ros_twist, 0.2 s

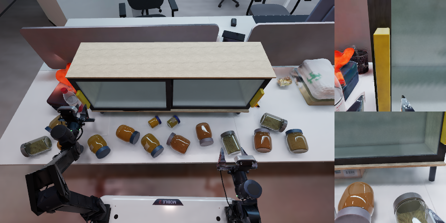R 248 -295 163, 100 5 -6, 4 -100 -6, 88. L 446 431 219, 100 -1 2, -1 -100 -1, 36. Camera 6 -15 891, 52 2 -85, 2 -100 -1

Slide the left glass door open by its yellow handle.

right_twist: {linear: {x: 0.000, y: 0.000, z: 0.000}, angular: {x: 0.00, y: 0.00, z: 0.00}}
right_gripper: {position: 0.088}
left_twist: {linear: {x: 0.085, y: 0.003, z: -0.004}, angular: {x: -0.02, y: 0.00, z: 0.04}}
left_gripper: {position: 0.028}
